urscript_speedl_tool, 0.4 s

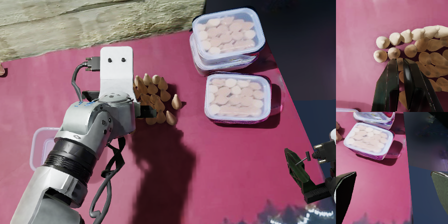R 213 603 185, -21 60 77, 96 -1 27, 82. L -76 710 307, -1 84 54, 100 0 2, 7. Camera 746, 0 93 37, 100 0 0

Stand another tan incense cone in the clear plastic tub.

speedl(in_tool([0.000, 0.000, 0.000, 0.00, 0.00, 0.00]), a=5) # right
rq_move(0) # right
speedl(in_tool([0.036, -0.001, -0.055, -0.01, -0.01, 0.00]), a=5) # left
rq_move(255) # left
